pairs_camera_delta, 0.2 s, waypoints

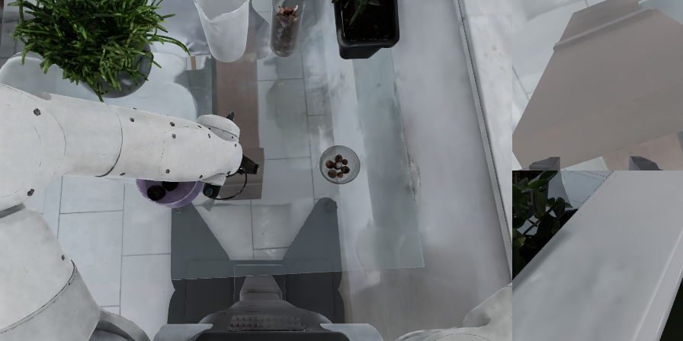R 516 -295 523, -40 -58 71, 87 -49 10, 79. L -61 -22 775, 3 5 100, -95 -32 5, 29. Camera 855, 0 -22 -97

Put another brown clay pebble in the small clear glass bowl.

R: grip=+1 | L: position x=-35 y=+1 z=+0 rotation rx=+1.4 ry=-1.2 rz=+1.8 grip=+1
